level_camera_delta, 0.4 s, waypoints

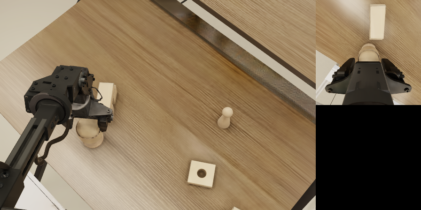R -126 666 284, 0 100 2, 100 0 -9, 49. Camera 748, 0 90 43, 100 0 0

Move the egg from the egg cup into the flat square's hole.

R501510498497500500493
